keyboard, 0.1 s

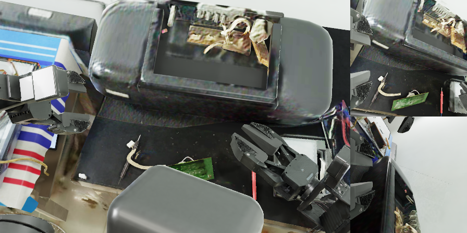R 140 860 277, -73 7 68, 64 44 63, 28. L -182 804 322, 52 81 26, 15 21 -97, 46. Camera 1016, 0 94 34, 100 0 0

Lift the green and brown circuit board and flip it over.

R> a3 f3 q1 x1 L> x1
